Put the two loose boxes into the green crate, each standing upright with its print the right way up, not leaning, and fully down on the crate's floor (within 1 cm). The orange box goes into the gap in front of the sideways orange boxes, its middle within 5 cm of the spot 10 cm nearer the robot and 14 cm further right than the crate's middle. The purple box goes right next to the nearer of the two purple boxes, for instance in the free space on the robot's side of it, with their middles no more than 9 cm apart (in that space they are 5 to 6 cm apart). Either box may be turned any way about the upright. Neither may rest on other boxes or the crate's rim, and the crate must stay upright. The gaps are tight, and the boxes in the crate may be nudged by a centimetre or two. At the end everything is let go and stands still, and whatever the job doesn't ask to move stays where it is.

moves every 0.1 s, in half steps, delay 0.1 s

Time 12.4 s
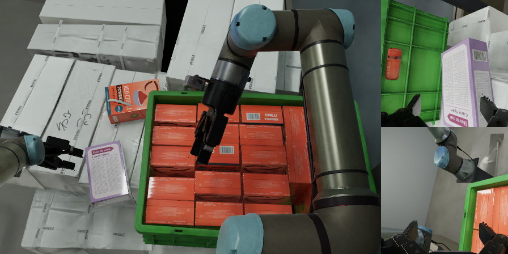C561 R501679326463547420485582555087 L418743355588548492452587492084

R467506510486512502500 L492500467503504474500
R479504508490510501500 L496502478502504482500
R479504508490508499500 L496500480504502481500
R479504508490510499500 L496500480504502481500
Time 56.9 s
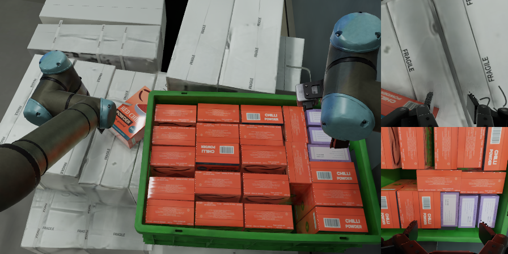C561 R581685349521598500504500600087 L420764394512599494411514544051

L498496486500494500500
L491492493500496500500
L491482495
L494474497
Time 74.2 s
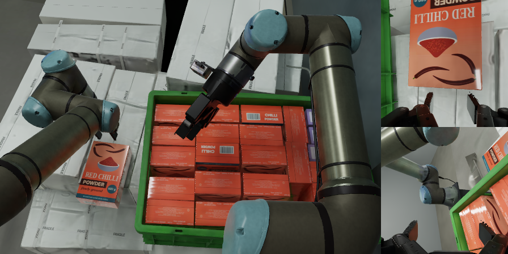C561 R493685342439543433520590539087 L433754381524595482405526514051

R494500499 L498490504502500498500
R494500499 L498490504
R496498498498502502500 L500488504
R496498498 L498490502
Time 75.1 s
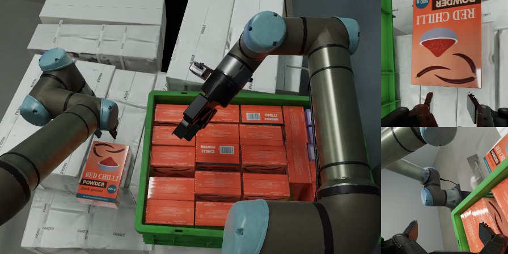C561 R491685342438541434520591537087 L433752382525595483405527514051

hold
hold
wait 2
R488500499496502502500 L495494492499498490507
R476500499492504505500 L488486485498498482507
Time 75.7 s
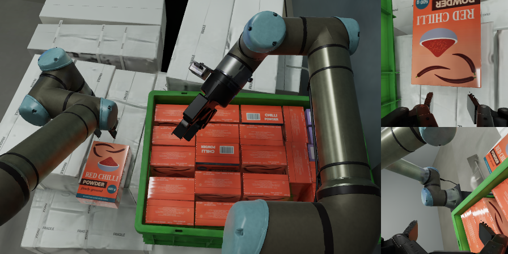C561 R491685342437541434520591537087 L433752381526595483405528514051

R468500497489506507500 L484480480497498476507
R468504499489506507500 L484480480498498478500
R478504500492504505500 L488488485498498486500
R478504500492504505500 L488492483498498486508
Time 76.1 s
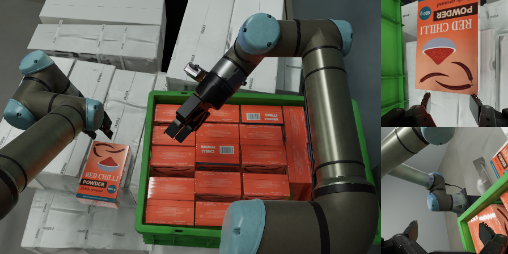C561 R485684341434534434517593531087 L430748378539590482410541512058

R476504499490506505500 L488494479498500484508
R466504500489508507500 L481492474498498478508
R466504500489508507500 L481490474498498478500
R474502501491506507500 L486494481498498484500
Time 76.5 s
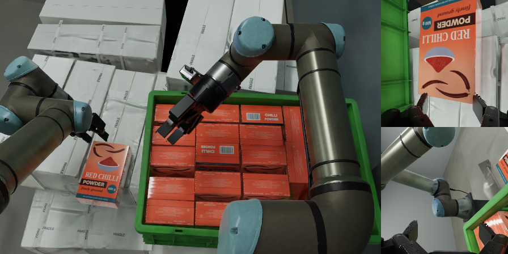C561 R480684341430528435515596525087 L427747374549585482415551511066

R476504499491504507500 L486492481500498484509
R474504499491506507500 L486494479500498484509
R468504499489506507500 L481490474498498478509
R466504500489508507500 L483490476498498478500
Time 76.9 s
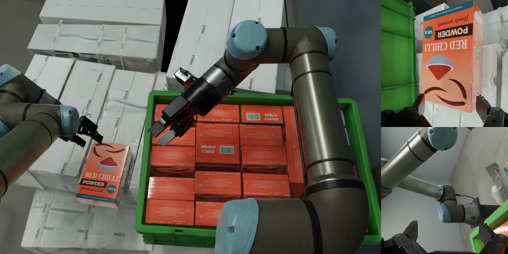C561 R475684341426521436512597519087 L424746370558580482420560510075

R474502501492504505500 L486494481498498484500
R474504501492506505500 L486498479498498484507
R474502501490506505500 L483496478498498482507
R468504499489508507500 L481492474498498478507
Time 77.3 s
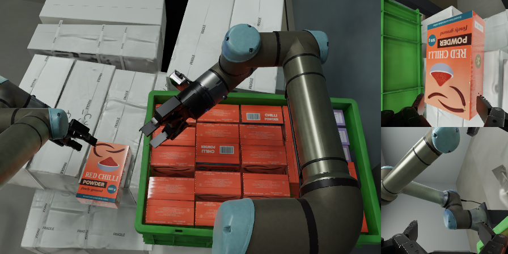C561 R470684341423516438509599514087 L421744367567572482428569509081

R468504499489506507500 L481494474498498478500
R476504499491504507500 L488498481498498484500
R476504501491504507500 L486500479498498484505
R474502501491506507500 L487500477496498482505
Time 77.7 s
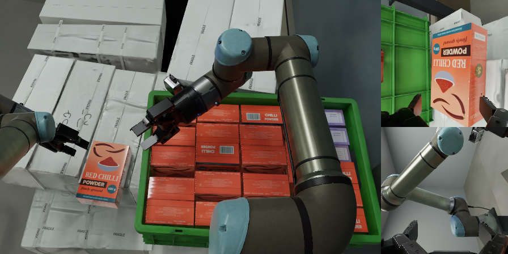C561 R466684340421508440505600507087 L419743363574565483436576508082

R466502502489506507500 L481498472498498478505
R468502499489506507500 L483498474497498476500
R476504501492504505500 L483500472497498476500
R486504502496504502500 L485502471495498476500
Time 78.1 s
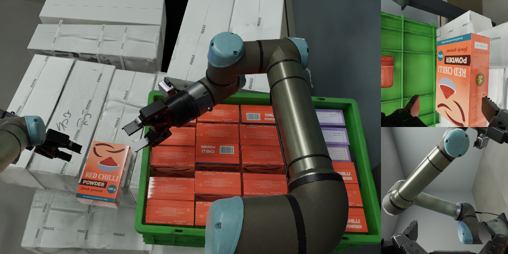C561 R460683340418501442501600501087 L415742358583553483447585506087

R492506501 L483502474497498476500
R494504501496502500500 L485504475498498478500
R496502500 L485504473498498478500
L485502473498498478500
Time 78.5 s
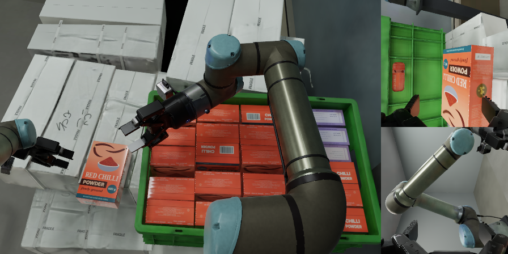C561 R459683340418500443501600500087 L413742353590541483459591504087

R500504502 L483502474497496476500
R500504500 L485504477498496478500
L488504479498498480500
L488504481498498482500
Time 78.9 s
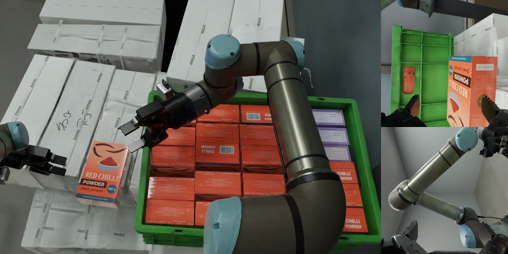C561 R459684340418500443500600500087 L410742349595528484472596502087

L488502483498498482500
L490502485498498484500
L491502487498500486500
L493504489499498488500
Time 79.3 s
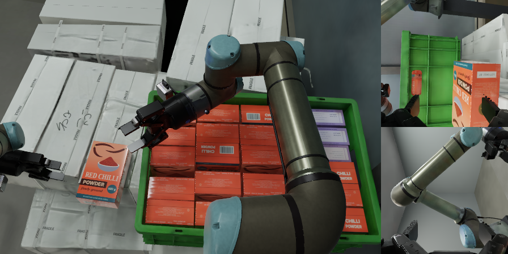C561 R459684340418500443500600500087 L408742346597518485482598501087

L493504493499498490500
L495502492499498492500
L493502493499500492500
L493502491499500492500
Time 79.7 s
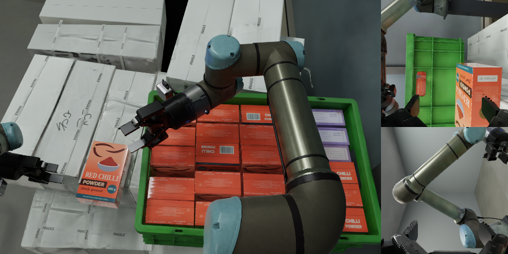C561 R459684340418500443500600499087 L407743344598513486487599501087

L495504492499500492500
L495502492499500494500
L495502494499500494500
L495502494499498494500
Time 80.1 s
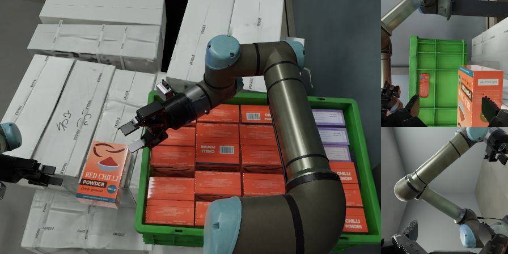C561 R459684340418500443500600499087 L406743343599508486492600501087

L497504494
L498502496498498496500
L497502494498500496500
L497502494499500494500
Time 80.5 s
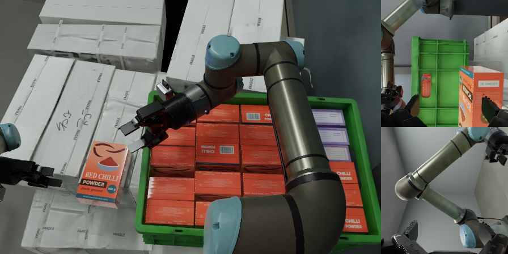C561 R459684340418500443500600499087 L406743342599506487494600500087

L498504496
L498504496500500496500
L498502496498500496500
L495502494
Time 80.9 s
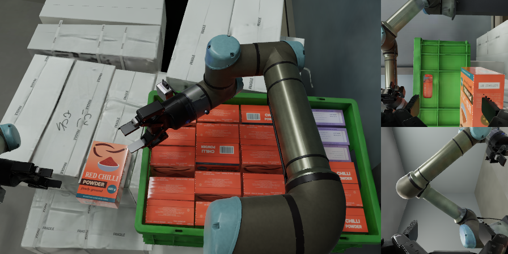C561 R459684340418500443500600499087 L405743341599503487497600500087

L496502496499500494500
L496502496
L498502496
hold
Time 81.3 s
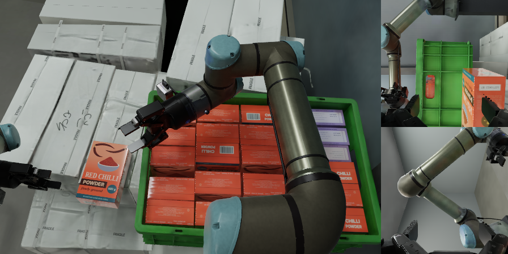C561 R459684340418500443500600499087 L404743340599501487499600500087

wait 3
L504512500
L508524497
L512534497
L514534496
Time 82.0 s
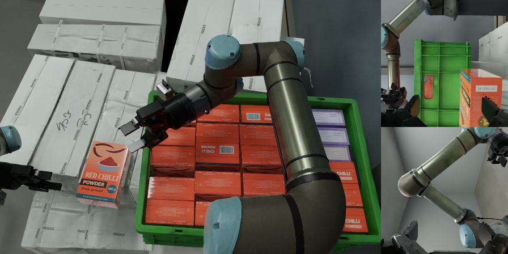C561 R459684340418500443500600499087 L405746339599501487499600500087

L514532498
L514532498
L512532499
L510526497
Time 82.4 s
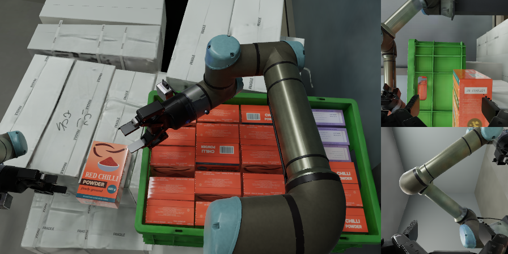C561 R459684340418500443500600499087 L407752339599501487499600500087

L514524496
L520524496
L524526497
L524526495
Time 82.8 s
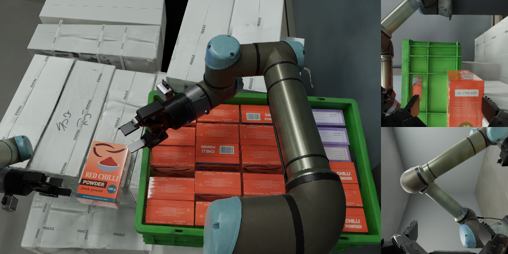C561 R459684340418500443500600499087 L410756338599501487499600500087

L522526496
L524526495
L522526498
L528518497
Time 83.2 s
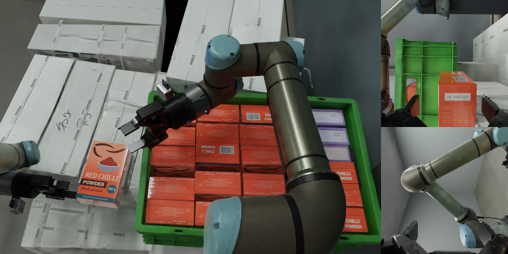C561 R459684340418500443500600499087 L414760338599501487499600500087

L530508497
L534502494
L530498497
L528500497
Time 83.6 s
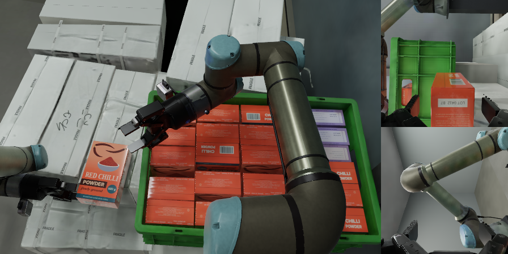C561 R459684340418500443500600499087 L419762337599500487500600500087

L524498499
L522500498
L520498498
L520500498
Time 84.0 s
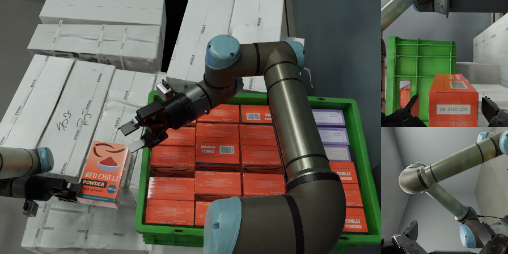C561 R459684340418500443500600499087 L423762336599500487500600500087

L518498500
L516500500
L510498501
L504498500500500498460
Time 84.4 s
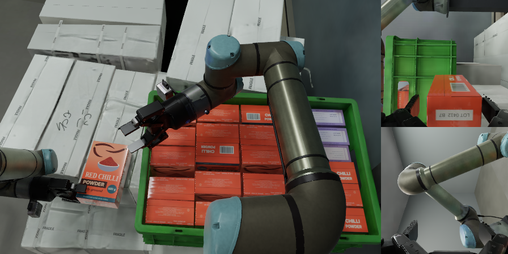C561 R459684340418500443500600499087 L426762336599500487499600500087

L500498500500500498460
L500500502500500500460
L500502502500500500460
L502500502500500500460
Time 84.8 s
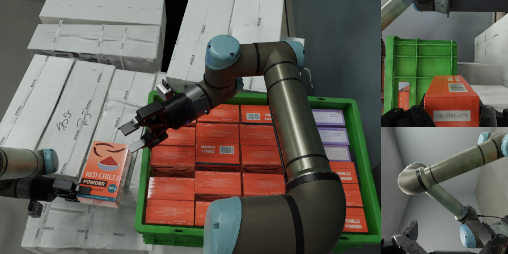C561 R459684340418500443500600499087 L426762336599500487500600500060

L502498502500500500460
L500500500500500500460
hold
hold
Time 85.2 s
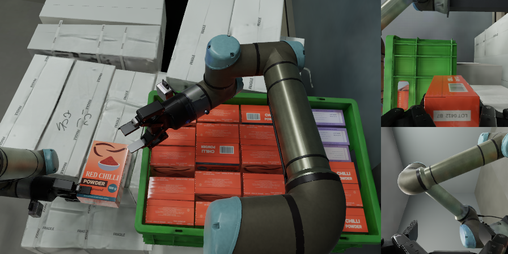C561 R459684340418500443500600499087 L426761336599500487500600500059

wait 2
L500492500
L500482500
L500472500
L500468500
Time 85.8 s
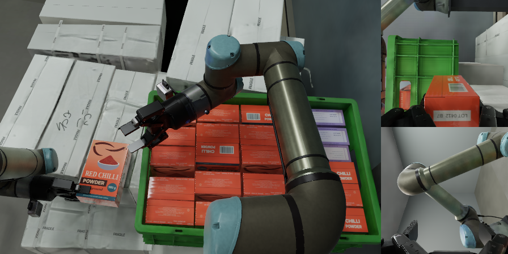C561 R459684340418500443500600499087 L426759336599500487500600500059

L500478500
L500490500
L500498498
hold
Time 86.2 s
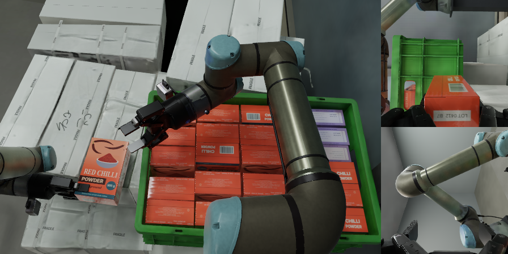C561 R459684340418500443500600499087 L426757336599500487500600499059

L502490498500504500490
L501470494500516500490
L500438486500532500490
L495404476502548500490
L486372467502558500490
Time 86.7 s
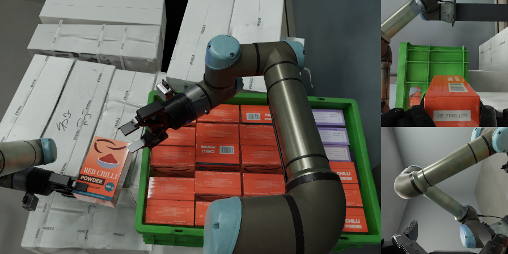C561 R459684340418500443500600499087 L425748334596500471500600499059

L474346461502568500490
L461324454500572500490
L448312449500576500490
L440308448500572500490
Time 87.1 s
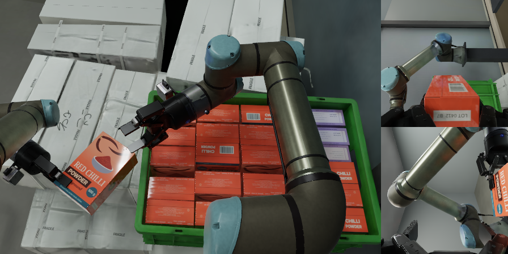C561 R459684340418500443500600499087 L419718326574499433500600499059

L436318451500568500490
L439338456500556500490
L448372465500544500490
L465418478502528500490
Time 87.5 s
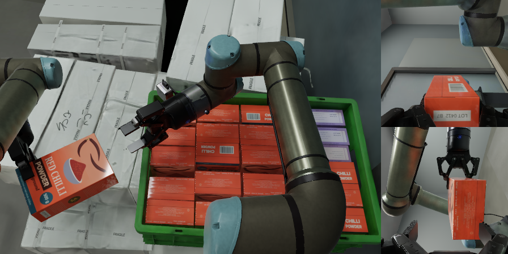C561 R459684340418500443500600499087 L408689318545499411500600499059

L485462490500514500490
L498488498
hold
hold
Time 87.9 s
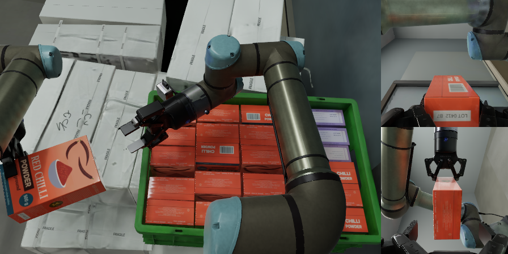C561 R459684340418500443500600499087 L406684317540500408500600500059

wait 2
R461500474
R391498421500498500500
R364498394
R410498427
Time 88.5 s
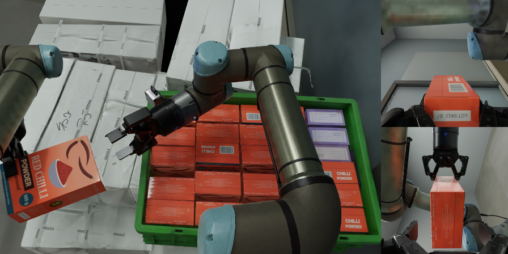C561 R444684329418500443501600499087 L406684317539499408500600499059

R473500477
hold
hold
hold
R502502502500500500460
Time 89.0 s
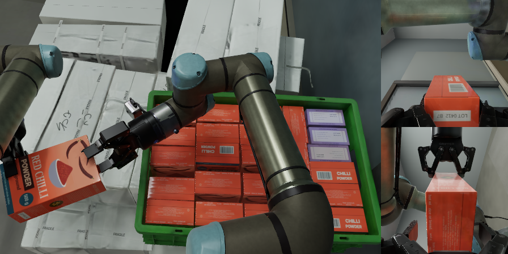C561 R441684326418500443500600500087 L406684317539499408500600499059

R500502502500500500460
R500502500500500500460
R500502500500500500460
R500500500500500500460
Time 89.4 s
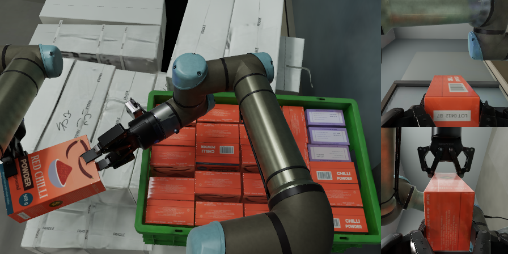C561 R441684326418500443500600500059 L406684317539499408500600499059

R500500500500500500460
R500500500500500500460
hold
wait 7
L500500500502500500529
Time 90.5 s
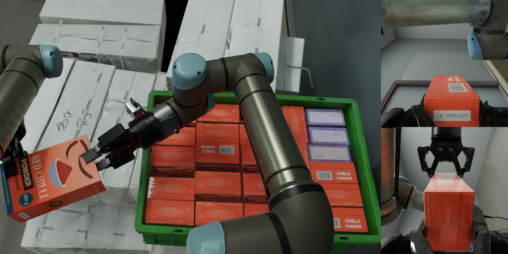C561 R441684326418500443500600500059 L406684317539499408500600499059

L500500500502500500529
L500500500502500500529
L498498498500500500523
L498498498500500500510
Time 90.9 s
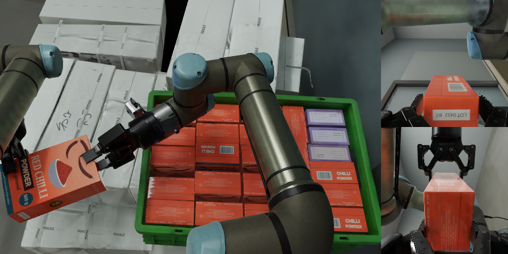C561 R441684326418500443500600500059 L406684317540500408500600500088

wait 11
R504498502
R517492504502496498490
R537482508503494492490
R560474516506490485490
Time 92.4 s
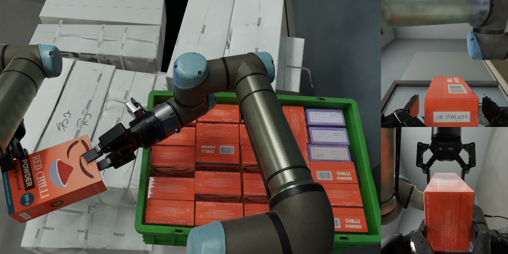C561 R443683327419502441502600500059 L406684317540500408500600500088

R581468519510490479490
R597466526513490472490
R612468532514492466490
R625470539516494458490
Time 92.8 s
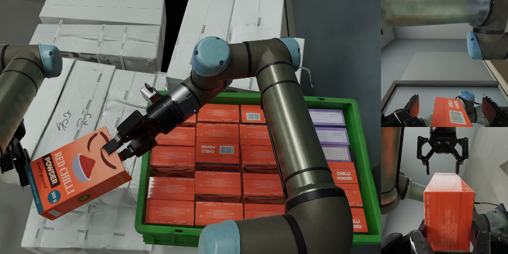C561 R459678331425518437518598507059 L406684317540500408500600500088

R638472545519500450490
R646474550520506444490
R653472558522514439490
R656470564522520439490
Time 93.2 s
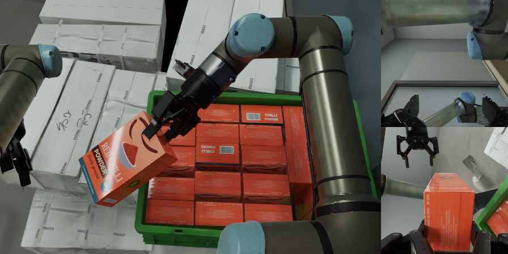C561 R485674340435549442549586517059 L406684317540500408500600500088

R658464565524528439490
R654460564524532441490
R645456559522534445490
R628454552519534454490
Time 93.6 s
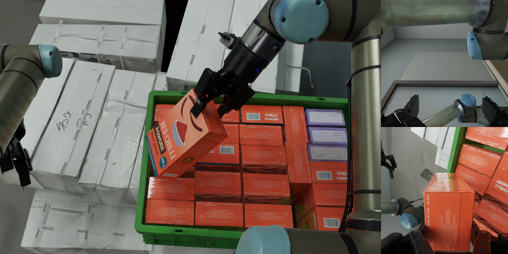C561 R512668351450577461579559515059 L406684317540500408500600500088

R609456542518530462490
R584462533515524472490
R553474520510516483490
R525486509505508493490
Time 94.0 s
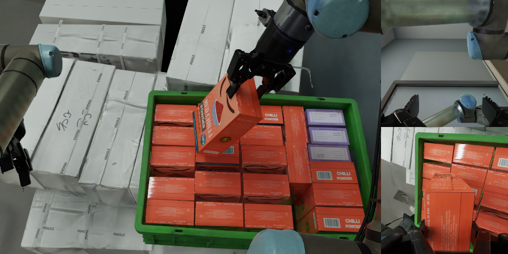C561 R528662358461589476591541505059 L406684317540500408500600500088

R506494501
R502496500
hold
hold
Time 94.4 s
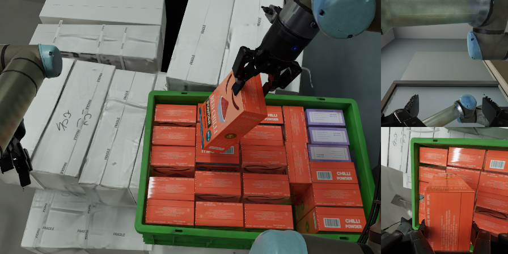C561 R529661358461589477591541505059 L406684317540500408500600500088

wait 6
R505502489499500494490
R520506460496500482490
R541514417492502465490
R563518378490502449490
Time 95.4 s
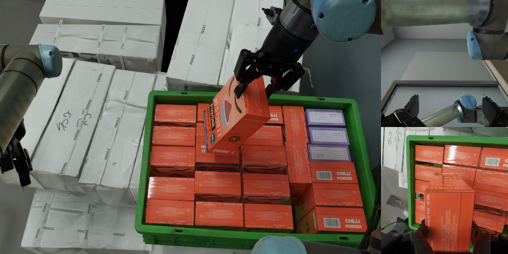C561 R532662352470592475595532504059 L406684317540500408500600500088

R579520357491504437490
R590518349495504432490
R595518353499506432490
R588514368503506437490
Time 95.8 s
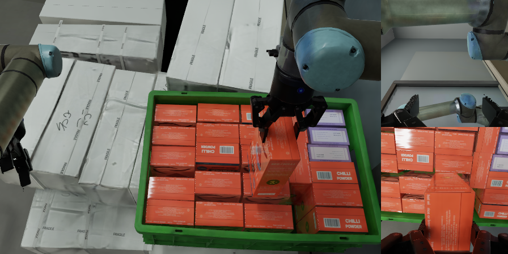C561 R548665326508596472600492501059 L406684317540500408500600500088

R571510394505506449490
R547506433504504467490
R521504470502500486490
R505504493
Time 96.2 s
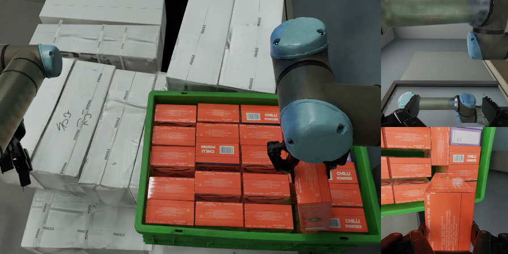C561 R558666311530592475595468497059 L406684317540500408500600500088

hold
hold
hold
R499510508
R500518518498500500490
